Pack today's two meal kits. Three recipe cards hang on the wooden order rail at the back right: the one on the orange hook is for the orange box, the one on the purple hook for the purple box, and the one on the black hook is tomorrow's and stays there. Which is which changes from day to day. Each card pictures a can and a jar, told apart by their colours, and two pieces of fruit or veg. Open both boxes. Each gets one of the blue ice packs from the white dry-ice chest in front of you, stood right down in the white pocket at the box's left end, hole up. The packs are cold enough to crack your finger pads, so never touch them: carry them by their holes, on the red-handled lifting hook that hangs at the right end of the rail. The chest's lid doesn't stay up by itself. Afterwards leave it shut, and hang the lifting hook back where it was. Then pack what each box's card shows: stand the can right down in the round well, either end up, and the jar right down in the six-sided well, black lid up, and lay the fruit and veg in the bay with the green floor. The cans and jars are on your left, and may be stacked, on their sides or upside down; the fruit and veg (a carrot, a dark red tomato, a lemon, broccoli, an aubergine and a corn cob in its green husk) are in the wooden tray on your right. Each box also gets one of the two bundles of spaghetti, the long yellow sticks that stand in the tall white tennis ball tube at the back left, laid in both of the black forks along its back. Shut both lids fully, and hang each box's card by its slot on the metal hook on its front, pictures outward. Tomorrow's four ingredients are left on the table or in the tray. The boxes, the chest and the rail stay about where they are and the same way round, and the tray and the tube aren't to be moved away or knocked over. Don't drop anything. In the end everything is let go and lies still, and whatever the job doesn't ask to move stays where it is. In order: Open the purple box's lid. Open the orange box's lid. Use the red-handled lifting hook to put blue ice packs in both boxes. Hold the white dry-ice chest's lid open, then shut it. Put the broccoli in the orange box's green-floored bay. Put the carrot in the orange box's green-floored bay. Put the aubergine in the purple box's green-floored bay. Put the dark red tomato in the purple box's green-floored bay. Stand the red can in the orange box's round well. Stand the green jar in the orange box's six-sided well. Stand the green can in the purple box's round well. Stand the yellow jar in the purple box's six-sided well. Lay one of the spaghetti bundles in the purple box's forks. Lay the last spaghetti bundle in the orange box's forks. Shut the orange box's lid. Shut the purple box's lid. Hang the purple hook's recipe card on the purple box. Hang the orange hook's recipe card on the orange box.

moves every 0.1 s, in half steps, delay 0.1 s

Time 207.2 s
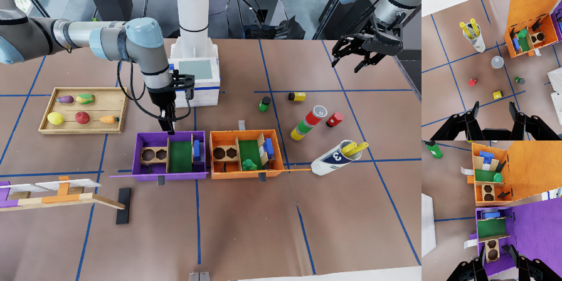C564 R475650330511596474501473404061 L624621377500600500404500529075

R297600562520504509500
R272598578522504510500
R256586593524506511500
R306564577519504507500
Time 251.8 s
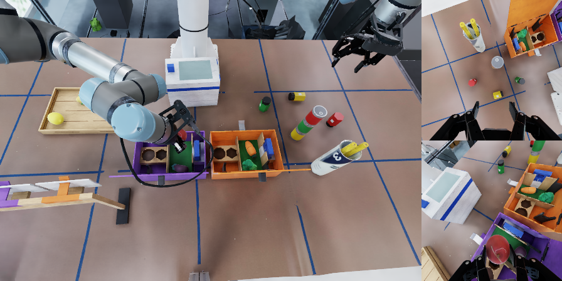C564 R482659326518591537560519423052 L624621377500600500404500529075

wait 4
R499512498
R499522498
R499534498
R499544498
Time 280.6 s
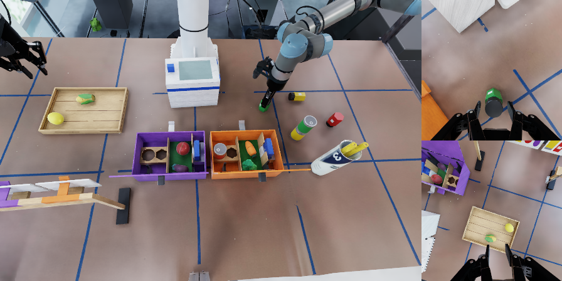C564 R369626362500600500408500461040 L578687388500600500554500584064

L498502501500500500460
L498500499500500500460
L498498499500500500460
L500498500500500500460
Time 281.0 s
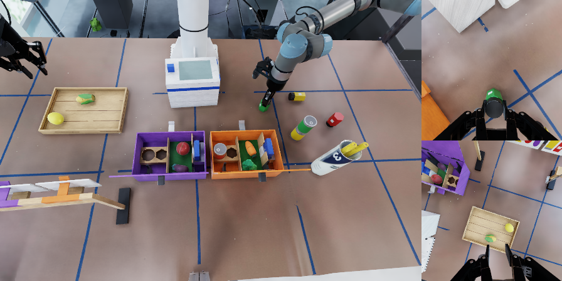C564 R369626362500600500408500461040 L577687388500600500554500584042

L500480500500500500460
L500462500
L495442495
L493426488
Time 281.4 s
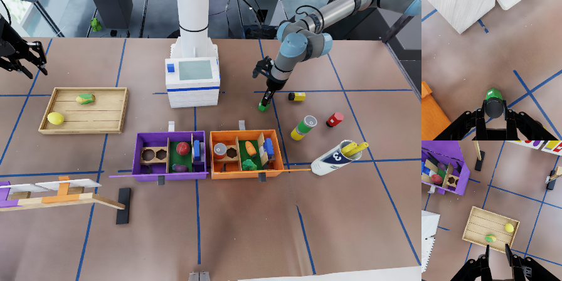C564 R369626362500600500408500461040 L577685388500600500554500584042

L483412469
L473400454
L462392440
L456388432
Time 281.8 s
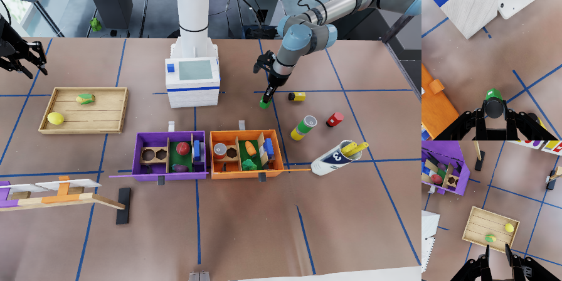C564 R369626362500600500408500461040 L575676386500600500554500584042

L453384428
L453384426
L463410443
L475436460
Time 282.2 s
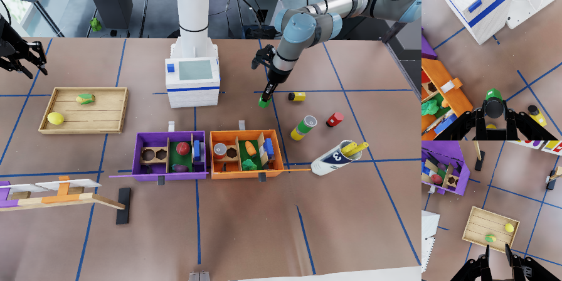C564 R369626362500600500408500461040 L569663377500600500554500584042

L487462478
L495478488
L498488493
L501494496
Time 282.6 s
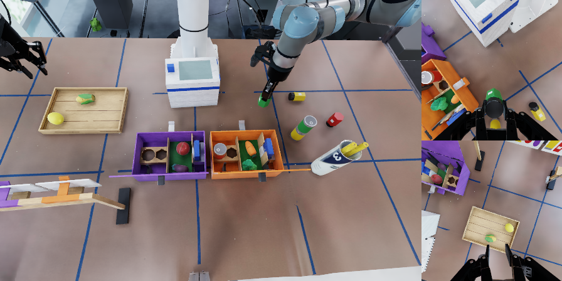C564 R369626362500600500408500461040 L567657374500600500554500584042

L501498498
hold
hold
hold
